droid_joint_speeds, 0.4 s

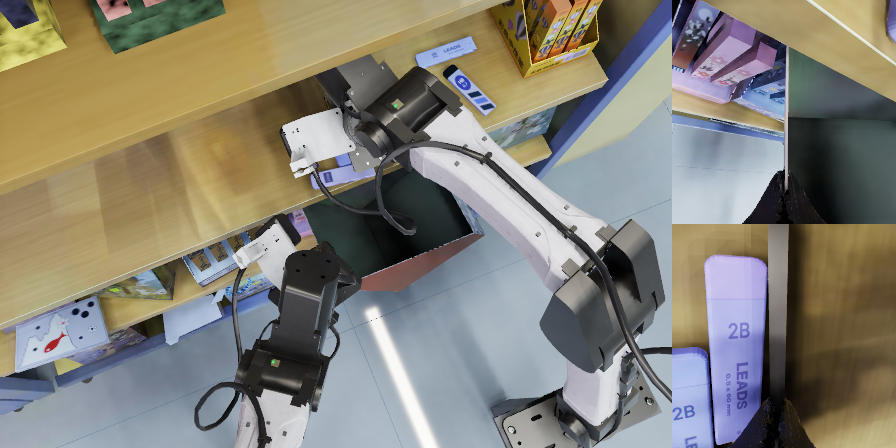R joints 20 113 103 -57 7 -72, 446 -90 597, 38 1 -92, 92 0 38, 5. L joints -36 84 42 -1 -1 -55, 317 0 546, 59 -42 -68, 12 -79 60, 2. Camera 130 65 1470, 23 -9 -97, -38 -92 0

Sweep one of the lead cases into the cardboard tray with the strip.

[0.05, -0.10, -0.06, -0.25, -0.06, 0.06, 1.00, 0.00, 0.00, 0.00, 0.00, 0.00, 0.00, 1.00]
